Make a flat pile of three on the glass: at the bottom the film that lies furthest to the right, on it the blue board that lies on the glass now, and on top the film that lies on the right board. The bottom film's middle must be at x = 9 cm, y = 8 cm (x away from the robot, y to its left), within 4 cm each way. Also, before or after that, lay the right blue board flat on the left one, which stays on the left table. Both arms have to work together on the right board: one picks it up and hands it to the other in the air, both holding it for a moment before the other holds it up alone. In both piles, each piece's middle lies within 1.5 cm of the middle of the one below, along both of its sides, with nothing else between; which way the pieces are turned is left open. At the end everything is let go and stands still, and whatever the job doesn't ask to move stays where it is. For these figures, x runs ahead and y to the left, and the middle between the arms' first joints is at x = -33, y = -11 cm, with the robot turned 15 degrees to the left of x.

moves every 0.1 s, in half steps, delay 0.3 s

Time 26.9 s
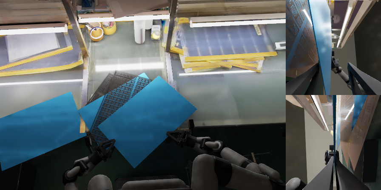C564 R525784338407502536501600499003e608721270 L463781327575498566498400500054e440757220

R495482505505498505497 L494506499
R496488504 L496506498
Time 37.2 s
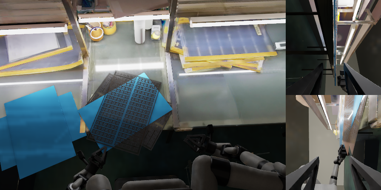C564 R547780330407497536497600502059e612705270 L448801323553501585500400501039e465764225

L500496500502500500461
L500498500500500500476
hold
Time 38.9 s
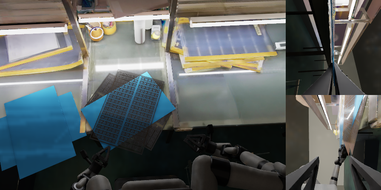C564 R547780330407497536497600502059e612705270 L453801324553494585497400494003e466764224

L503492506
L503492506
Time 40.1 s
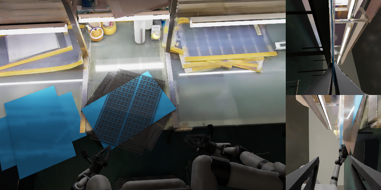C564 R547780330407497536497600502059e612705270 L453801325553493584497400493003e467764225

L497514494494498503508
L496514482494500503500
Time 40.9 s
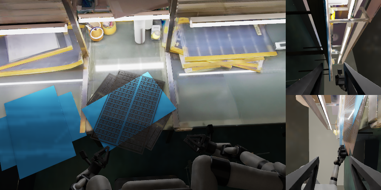C564 R547780330407497536497600502059e612705270 L451799320554496584499400496039e467763222

L500512480492500503500
L501510488494500501500
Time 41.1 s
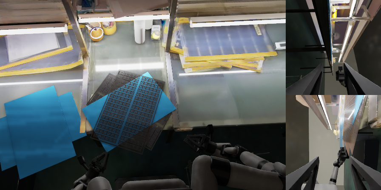C564 R547780330407497536497600502059e612705270 L450800314556498583500400497039e465761218

L499512488494500501500
L499514488494500501500
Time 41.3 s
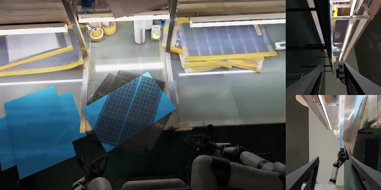C564 R547780330407497536497600502059e612705270 L450799313556498583500400497039e465761217

L499516488494500503500
L499512492
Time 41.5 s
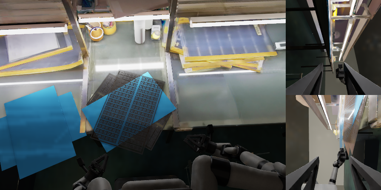C564 R547780330407497536497600502059e612705270 L450799313556498583500400497039e465761217

L499510494
L498506498
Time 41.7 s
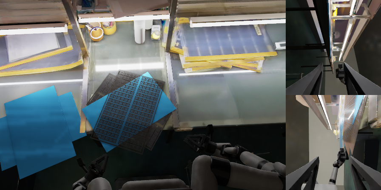C564 R547780330407497536497600502059e612705270 L450800313556498583500400498039e465761217

L498504498
L500504498
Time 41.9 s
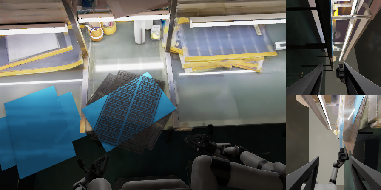C564 R547780330407497536497600502059e612705270 L450800312556499583500400499039e465760217

hold
hold
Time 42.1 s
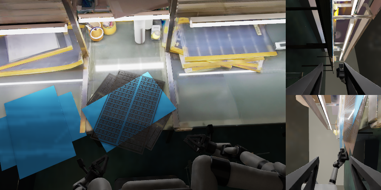C564 R547780330407497536497600502059e612705270 L450800312556499583500400499039e465760217

hold
hold
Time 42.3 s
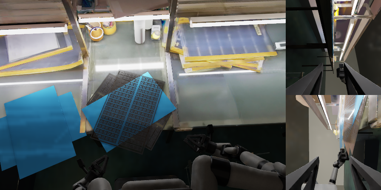C564 R547780330407497536497600502059e612705270 L450801312556500583500400499039e465760216

hold
hold
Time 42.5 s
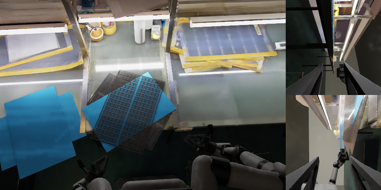C564 R547780330407497536497600502059e612705270 L450801312556500583500400499039e465760216

hold
hold
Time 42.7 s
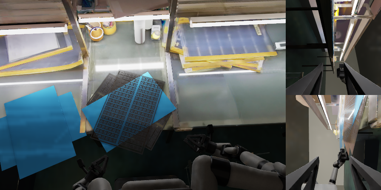C564 R547780330407497536497600502059e612705270 L450801312556500583500400499039e465760216

hold
hold
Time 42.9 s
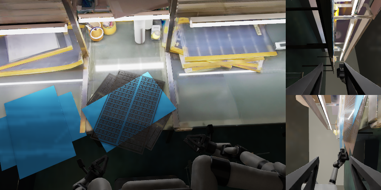C564 R547780330407497536497600502059e612705270 L450801312556500583500400499039e465760216

hold
hold
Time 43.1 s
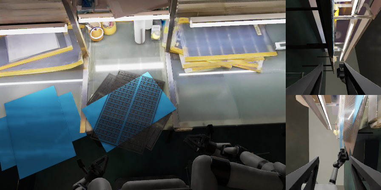C564 R547780330407497536497600502059e612705270 L450801312556500583500400499039e465760216

done
